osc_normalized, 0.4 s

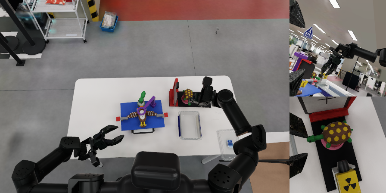R 538 -309 109, 26 3 -96, -30 -95 -11, 34. L 331 149 229, 40 -90 17, -28 -30 -91, 85. Camera 1 41 1280, 45 -2 -89, -3 -100 1

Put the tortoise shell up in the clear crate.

[-0.010, 0.079, -0.009, -0.102, 0.086, 0.256, 0.26, 0.000, 0.000, 0.000, 0.000, 0.000, 0.000, -0.78]
